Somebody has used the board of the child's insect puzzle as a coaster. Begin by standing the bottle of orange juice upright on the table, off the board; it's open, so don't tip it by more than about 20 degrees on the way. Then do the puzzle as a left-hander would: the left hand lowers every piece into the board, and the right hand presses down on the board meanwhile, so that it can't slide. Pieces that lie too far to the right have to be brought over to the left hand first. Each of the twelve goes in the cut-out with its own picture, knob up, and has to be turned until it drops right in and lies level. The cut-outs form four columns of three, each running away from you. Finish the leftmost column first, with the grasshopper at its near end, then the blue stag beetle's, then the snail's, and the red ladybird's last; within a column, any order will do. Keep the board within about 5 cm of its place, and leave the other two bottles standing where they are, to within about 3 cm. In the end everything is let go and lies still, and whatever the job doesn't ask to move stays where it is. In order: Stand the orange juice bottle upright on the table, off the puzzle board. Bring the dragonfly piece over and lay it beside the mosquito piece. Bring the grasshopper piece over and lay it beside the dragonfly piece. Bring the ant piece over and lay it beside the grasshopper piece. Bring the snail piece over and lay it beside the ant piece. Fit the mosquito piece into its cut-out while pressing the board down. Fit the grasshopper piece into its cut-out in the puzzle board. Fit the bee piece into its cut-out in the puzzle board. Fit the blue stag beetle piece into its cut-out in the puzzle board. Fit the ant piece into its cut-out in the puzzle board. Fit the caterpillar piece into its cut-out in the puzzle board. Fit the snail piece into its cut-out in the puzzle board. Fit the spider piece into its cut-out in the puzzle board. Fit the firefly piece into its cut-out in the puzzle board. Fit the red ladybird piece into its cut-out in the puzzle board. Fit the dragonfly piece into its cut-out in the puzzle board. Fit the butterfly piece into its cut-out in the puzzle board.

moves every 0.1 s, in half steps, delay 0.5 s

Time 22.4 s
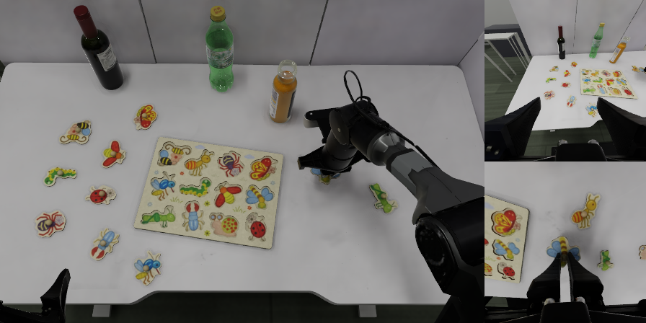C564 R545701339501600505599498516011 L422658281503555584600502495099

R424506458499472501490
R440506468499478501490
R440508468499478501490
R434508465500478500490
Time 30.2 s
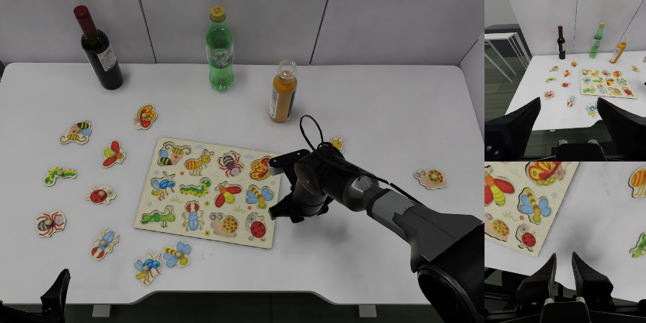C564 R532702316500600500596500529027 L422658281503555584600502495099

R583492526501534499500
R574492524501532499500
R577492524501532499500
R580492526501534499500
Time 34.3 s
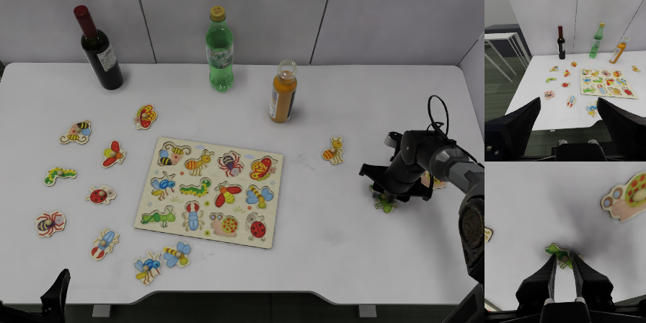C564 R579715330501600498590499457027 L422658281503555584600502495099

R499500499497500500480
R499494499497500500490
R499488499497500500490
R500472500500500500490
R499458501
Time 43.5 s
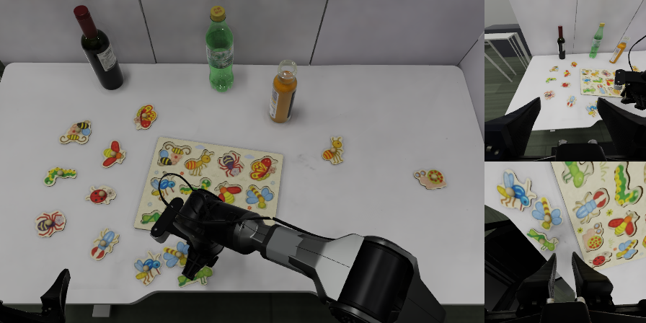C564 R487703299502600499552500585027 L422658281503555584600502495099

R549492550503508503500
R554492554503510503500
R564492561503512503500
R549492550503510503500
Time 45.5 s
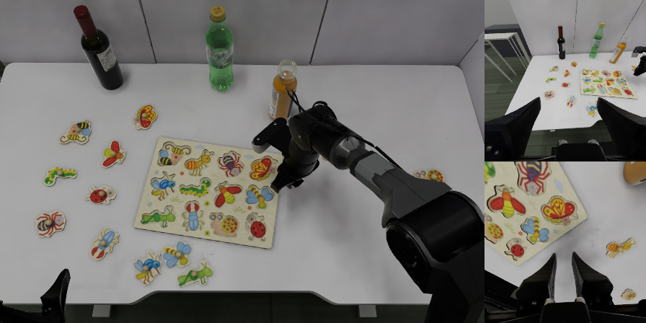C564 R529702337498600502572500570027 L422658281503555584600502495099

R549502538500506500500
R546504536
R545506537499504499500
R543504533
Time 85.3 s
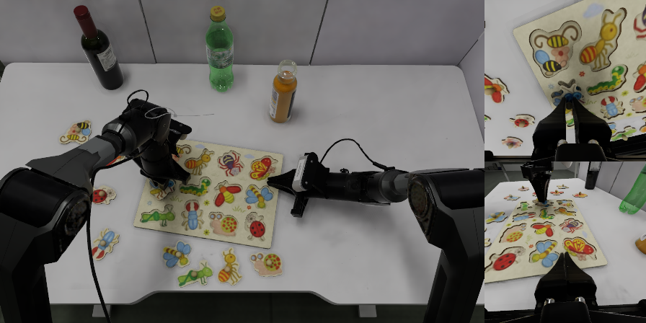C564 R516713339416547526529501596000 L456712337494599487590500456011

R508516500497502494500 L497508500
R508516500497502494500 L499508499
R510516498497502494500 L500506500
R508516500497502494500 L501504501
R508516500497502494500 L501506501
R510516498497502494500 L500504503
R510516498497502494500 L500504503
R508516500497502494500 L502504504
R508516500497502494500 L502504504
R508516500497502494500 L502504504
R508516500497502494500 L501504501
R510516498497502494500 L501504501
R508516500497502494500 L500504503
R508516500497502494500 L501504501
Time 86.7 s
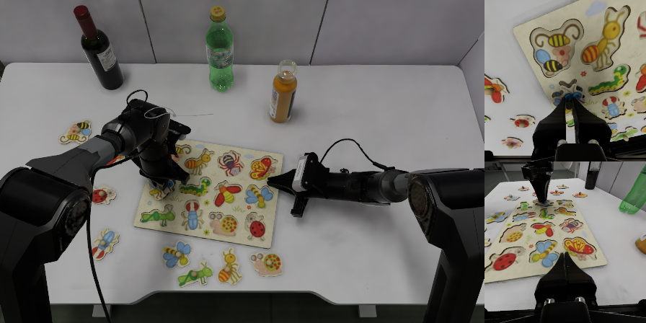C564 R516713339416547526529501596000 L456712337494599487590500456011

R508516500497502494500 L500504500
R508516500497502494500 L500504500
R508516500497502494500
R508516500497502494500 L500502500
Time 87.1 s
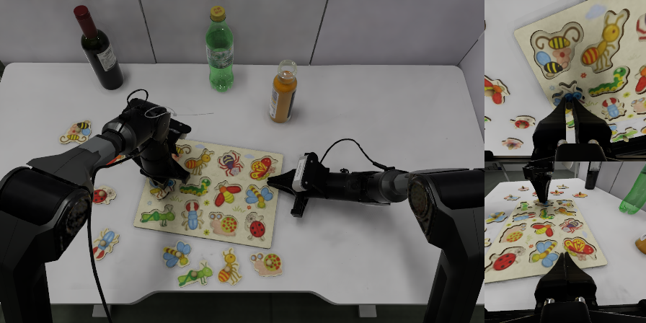C564 R516713339416547526529501596000 L456712338494599487590500456011

R510516498497502494500 L502500504504500498490
R508516500497502494500 L502502507508500497490
R508516500497502494500 L503504506513500495490
R508516500497502494500 L503506506517500494490
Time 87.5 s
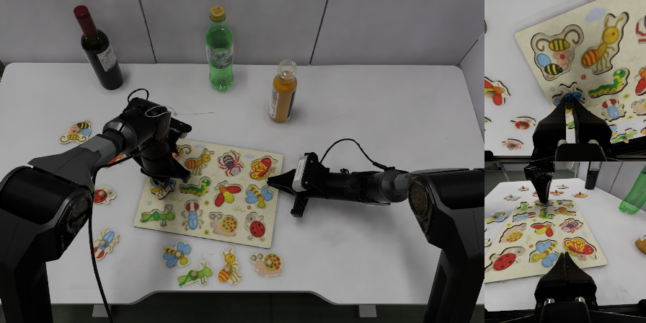C564 R516713339416547526529501596000 L456713338494599487590500456011

R510516498497502494500 L502506504520500494490
R510516498497502494500 L502506504520500494490
R508516500497502494500 L500506503514500497490
R508516500497502494500 L499504504507500498490
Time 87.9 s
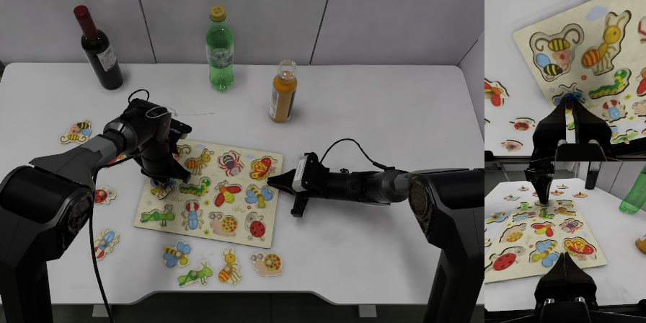C564 R516713339416547526529501596000 L456713338494599488590500456011

R510516498497502494500
R510516498497502494500
R508516500497502494500
R510516498497502494500
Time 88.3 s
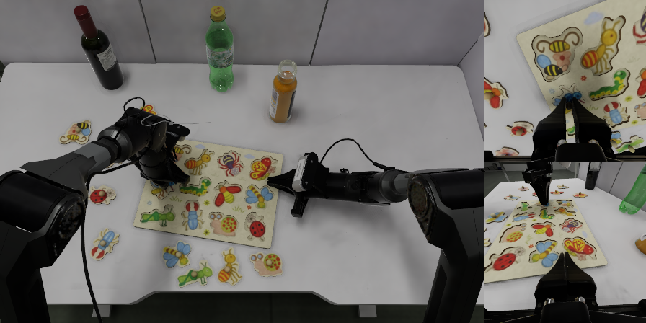C564 R516713339416547526529501596000 L457714338498600496590500456011

R510516498497502494500
R508516500497502494500
R508516500497502494500
R510516498497502494500
R510516498497502494500
R508516500497502494500
R508516500497502494500
R510516498497502494500 L500502500503502500517
R510516498497502494500 L500502500503502500517
R508516500497502494500 L500492500503500500514
R508516500497502494500 L507482496
R508516500497502494500 L507456496
R508516500497502494500 L508430494
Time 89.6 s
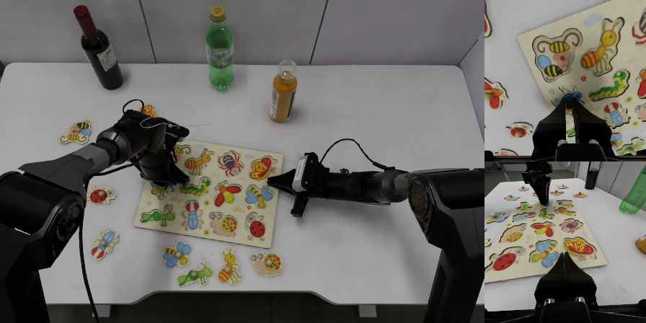C564 R516713339416547526529501596000 L457714338498600497590501456012

R510516498497502494500 L518424470501494499500
R508516500497502494500 L528426447503488497500
R510516498497502494500 L531442444503486497500
R510516498497502494500 L532462431501484499500
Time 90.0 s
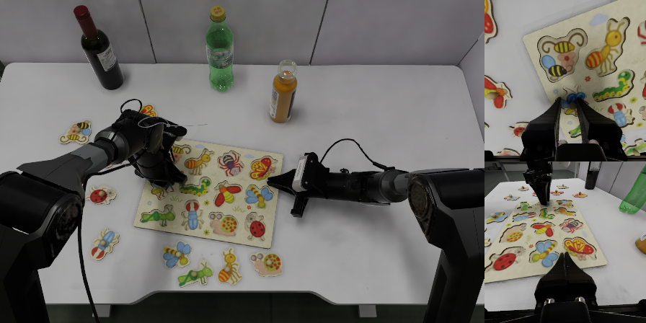C564 R516713339416547526529501596000 L455714339497600498590502456027

R508516500497502494500 L533472424501482499500
R508516500497502494500 L535478420503480497500
R508516500497502494500 L536480421504482496500
R508516500497502494500 L538480423504482496500
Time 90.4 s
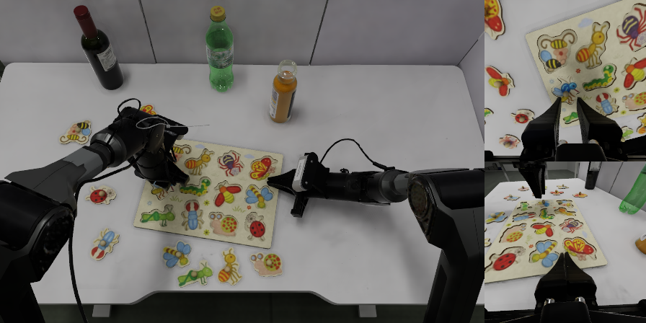C564 R516713339416547526529501596000 L458706335497600498591502459027

R510516498497502494500 L538480426504484496500
R510516498497502494500 L539480424504486496500
R508516500497502494500 L539480424506486494500
R508516500497502494500 L538480423506488494500
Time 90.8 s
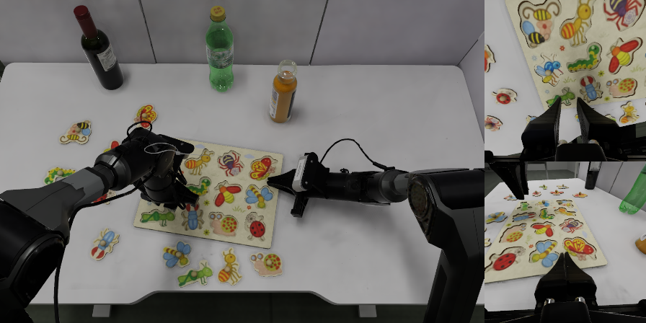C564 R516713339416547526529501596000 L462705321496600496594502467027

R510516498497502494500 L535486428504488496500
R510516498497502494500 L531490438504492496500
R508516500497502494500 L527492448504494496500
R508516500497502494500 L522490460504494496500
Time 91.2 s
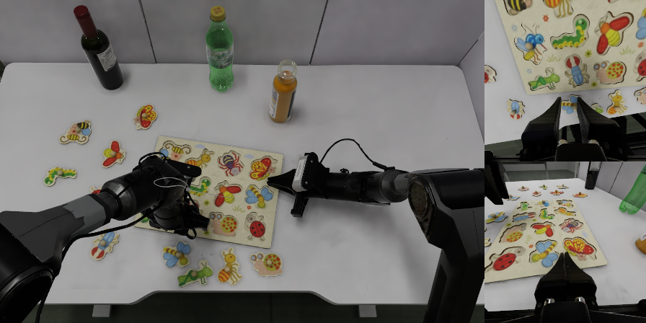C564 R516713339416547526529501596000 L468705308497600496597502474027

R510516498497502494500 L519488468504496496500
R510516498497502494500 L515486478504496496500
R508516500497502494500 L512492487504498496500
R508516500497502494500 L511496491504498496500
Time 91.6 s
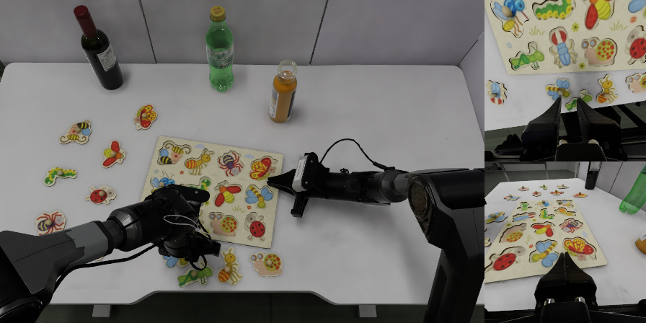C564 R516713339416547526529501596000 L473705297497600496598502479027

R510516498497502494500 L510498493
R508516500497502494500 L508500491
R508516500497502494500 L505504491
R508516500497502494500 L504504493
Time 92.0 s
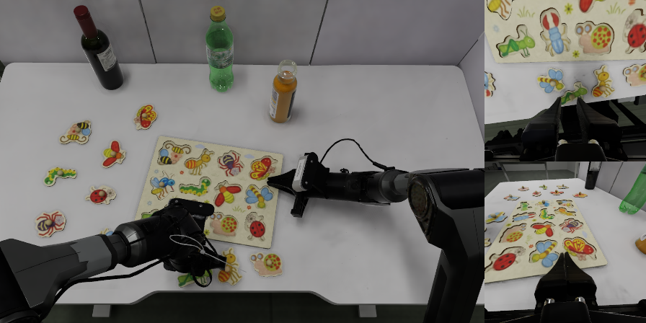C564 R516713339416547526529501596000 L475706291497600496598502482027

R510516498497502494500 L504500496
R510516498497502494500 L504496498
R508516500497502494500 L503494500
R508516500497502494500 L503492500
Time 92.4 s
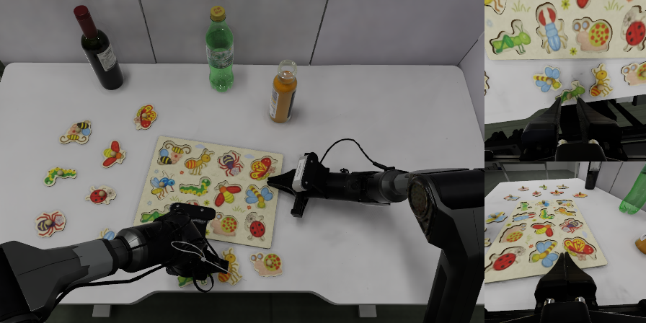C564 R516713339416547526529501596000 L476707290498600497598501483027

R510516498497502494500 L503492500
R510516498497502494500 L501492501
R508516500497502494500 L500492500
R508516500497502494500 L500492500
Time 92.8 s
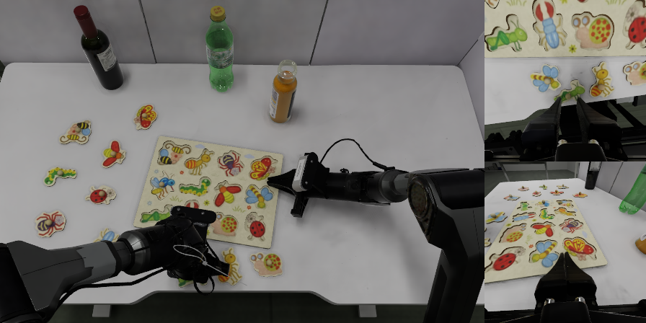C564 R516713339416547526529501596000 L476709289499600497599501483027

R510516498497502494500 L501492501
R510516498497502494500 L501494501
R510516498497502494500 L501496501
R508516500497502494500
R510516498497502494500
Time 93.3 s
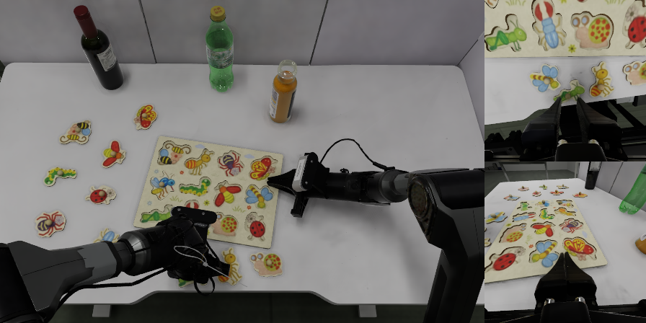C564 R516713339416547526529501596000 L477709289498600498598501483027

R510516498497502494500
R508516500497502494500
R508516500497502494500 L499516499
R510516498497502494500 L494532497
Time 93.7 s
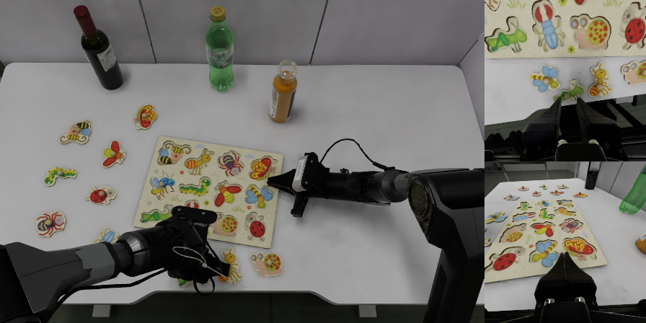C564 R516713339416547526529501596000 L477708289499600498598501482027

R510516498497502494500 L494542497
R508516500497502494500 L497546497
R508516500497502494500 L497538497
R508516500497502494500 L499528499
R508516500497502494500 L496520499
R510516498497502494500 L496514499
R510516498497502494500 L496512499
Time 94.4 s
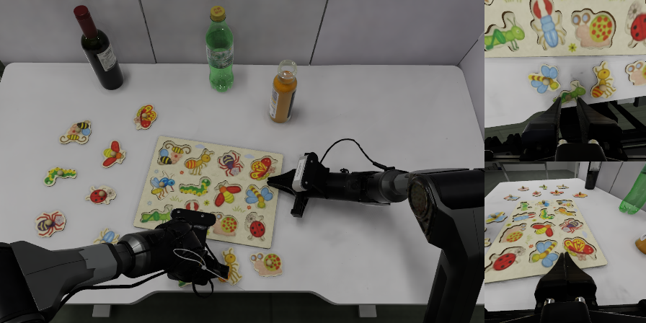C564 R516713339416547526529501596000 L476711289499600499598500482027

R508516500497502494500 L496512499
R510516498497502494500 L494512497499500501492
R510516498497502494500 L496508499499500501492
R508516500497502494500 L496504499499500501476
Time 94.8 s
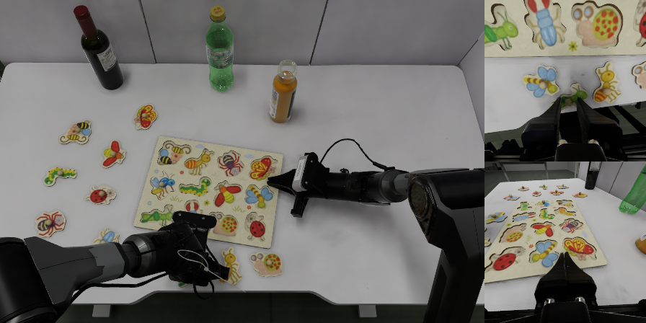C564 R516713339416547526529501596000 L477714289500600499598500482027

R508516500497502494500 L494504497499500501480
R510516498497502494500 L494490497497500503490
R510516498497502494500 L494476497497500503490
R508516500497502494500 L494448500499500501490
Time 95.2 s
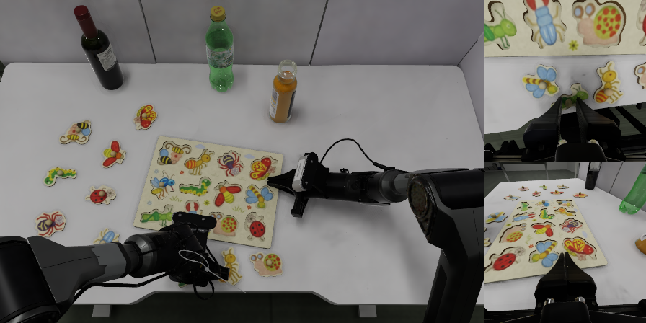C564 R516713339416547526529501596000 L477715289500600499598500482022

R508516500497502494500 L496422504
R508516500497502494500 L487422531500506500490
R510516498497502494500 L474436553497512500490
R510516498497502494500 L472456553497512500490
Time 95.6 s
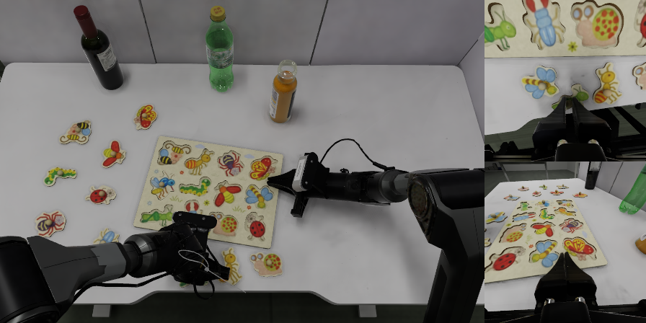C564 R516713339416547526529501596000 L477715289500600499598500482011

R510516498497502494500 L469468556497514500490
R508516500497502494500 L466476562496516499490
R508516500497502494500 L466480564496516499490
R510516498497502494500 L463488567493518499490
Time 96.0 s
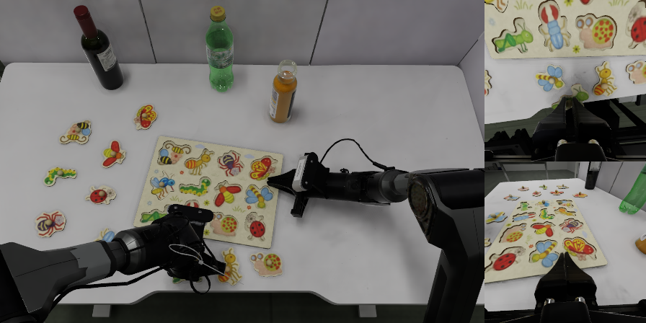C564 R516713339416547526529501596000 L474707291497600498598503481011

R510516498497502494500 L461492567490520499490
R508516500497502494500 L463492565490520499490
R508516500497502494500 L470500554491518497490
R508516500497502494500 L480508542494514497490
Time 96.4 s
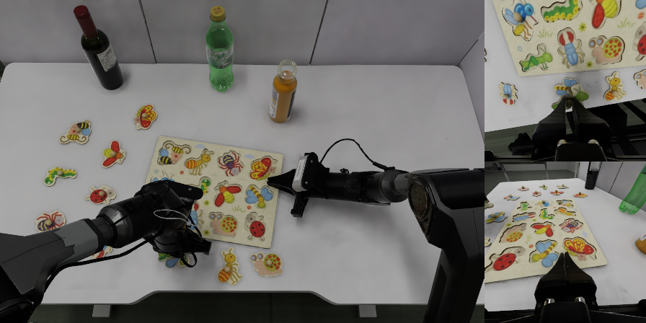C564 R516713339416547526529501596000 L467703300494600495596504473011

R510516498497502494500 L487512531496510496490
R510516498497502494500 L492510526498508496490
R508516500497502494500 L499508524500504494490
R508516500497502494500 L503508523
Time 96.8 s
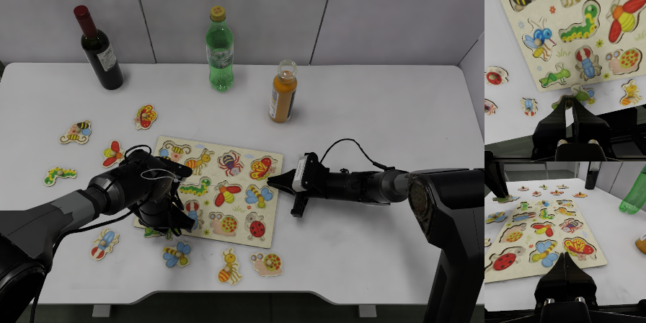C564 R516713339416547526529501596000 L459704311493599491593504463011

R510516498497502494500 L508508521
R510516498497502494500 L509504520504498496490
R508516500497502494500 L509504517504498496490
R510516498497502494500 L508504518504498496490
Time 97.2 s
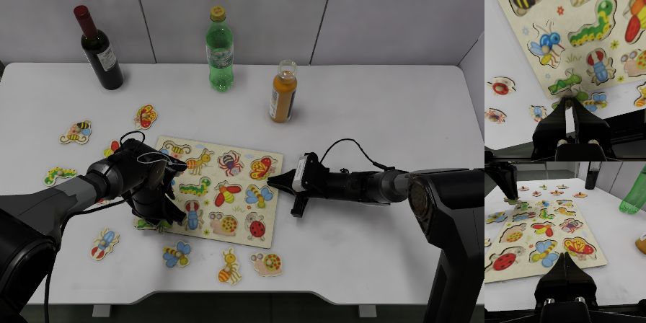C564 R516713339416547526529501596000 L455707314491599487590502457011

R510516498497502494500 L508502518504500496490
R508516500497502494500 L507498515504500496490
R508516500497502494500 L509492514504500496490
R510516498497502494500 L509490514506498494490
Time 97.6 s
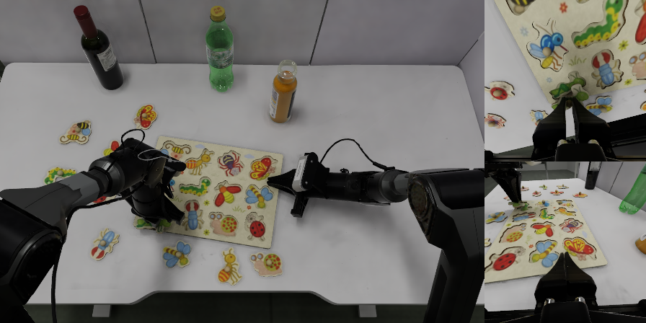C564 R516713339416547526529501596000 L454710315491599486590502457011

R508516500497502494500 L509490514504498496490
R508516500497502494500 L510490512504500496490
R510516498497502494500 L510492510
R510516498497502494500 L506494506
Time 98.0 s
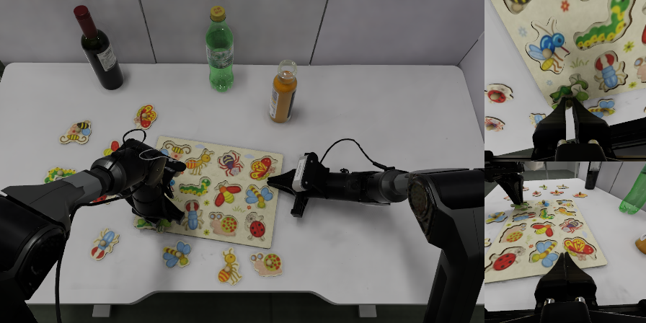C564 R516713339416547526529501596000 L454712316491599485590502457011

R508516500497502494500 L503496503
R508516500497502494500 L503496503
R510516498497502494500 L501496501
R510516498497502494500
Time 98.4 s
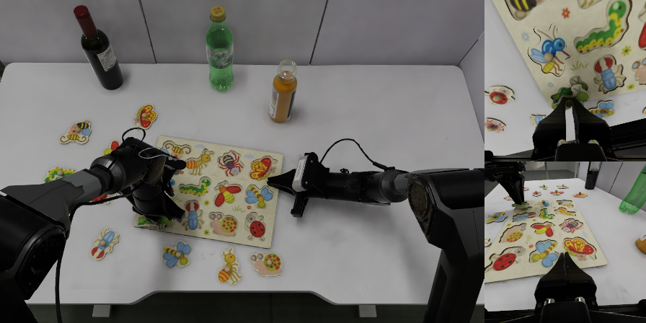C564 R516713339416547526529501596000 L455711317492599487590501457011

R508516500497502494500
R508516500497502494500
R510516498497502494500 L497504503
R510516498497502494500 L496510507
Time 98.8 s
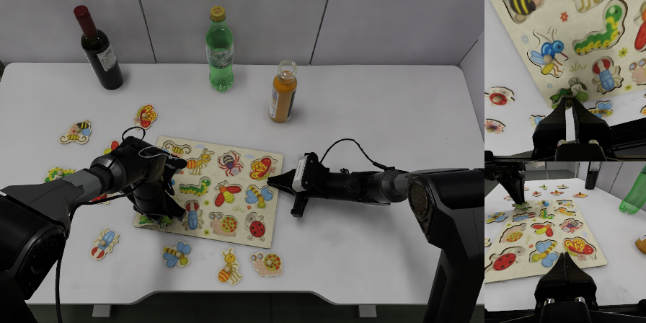C564 R516713339416547526529501596000 L455711318493599487590501457011

R508516500497502494500 L496510507
R508516500497502494500 L497512506
R510516498497502494500 L499512504
R508516500497502494500 L499514501
R508516500497502494500 L499512501
R510516498497502494500 L500510500
R510516498497502494500 L500510503
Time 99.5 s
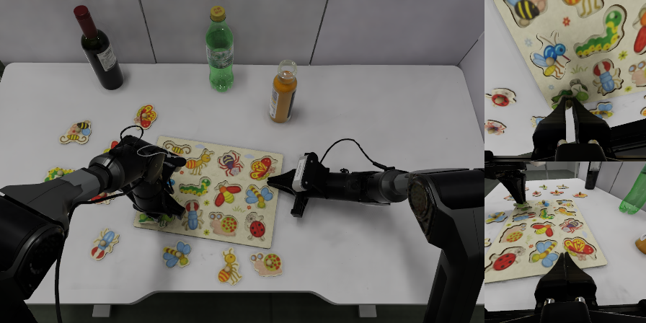C564 R516713339416547526529501596000 L455711319494599488590501457011

R510516498497502494500 L500510503
R510516498497502494500 L500510500
R508516500497502494500 L500510500
R508516500497502494500 L499510501
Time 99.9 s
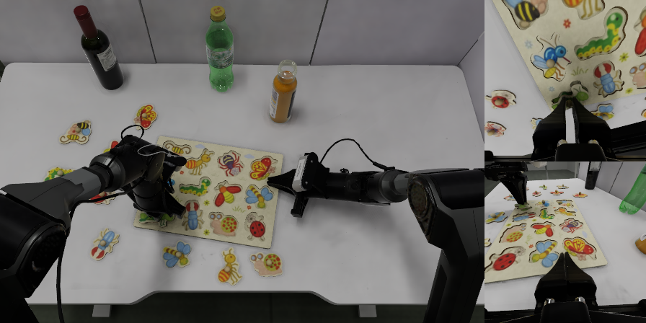C564 R516713339416547526529501596000 L455711319494599488590501457011

R510516498497502494500 L500510503
R510516498497502494500 L500510503501500499490
R508516500497502494500 L500510503506500497490
R508516500497502494500 L499512501510500496490
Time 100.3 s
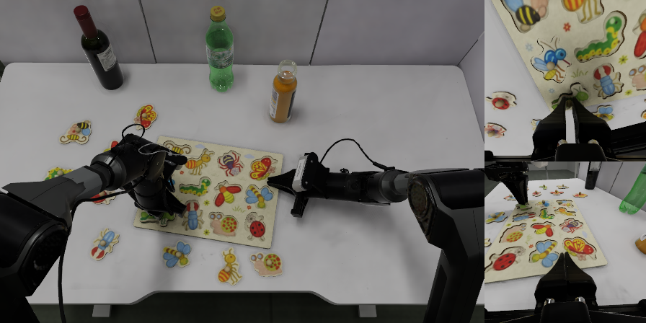C564 R516713339416547526529501596000 L455712320494599489590501457011

R508516500497502494500 L497512497513500495490
R510516498497502494500 L497512494513500495490
R510516498497502494500 L497514494513500495490
R508516500497502494500 L496512496507500498490
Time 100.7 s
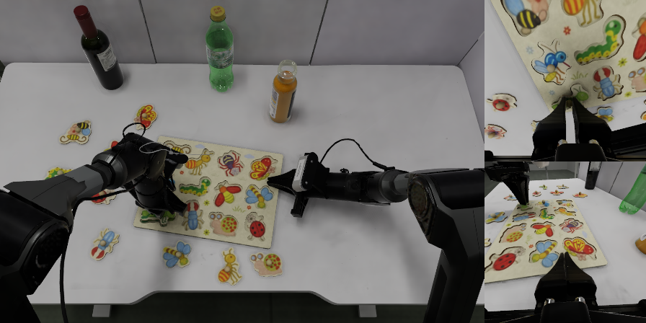C564 R516713339416547526529501596000 L456712321494599490590500457011

R508516500497502494500 L494510494
R510516498497502494500 L494510494
R510516498497502494500 L494508492
R508516500497502494500 L496508493
